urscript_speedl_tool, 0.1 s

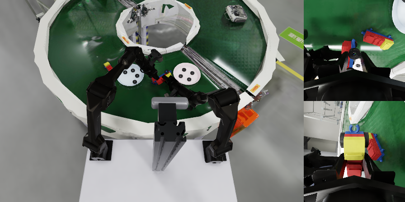R 84 836 592, -64 22 74, 32 95 -1, 31. L 30 811 591, 43 89 13, -55 15 82, 27. Camera 936, 1 88 47, 100 -1 0

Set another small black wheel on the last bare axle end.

speedl(in_tool([0.000, 0.000, 0.000, 0.00, 0.00, 0.00]), a=5) # right
rq_move(211) # right
speedl(in_tool([0.007, 0.002, 0.020, 0.00, 0.00, 0.00]), a=5) # left
rq_move(209) # left
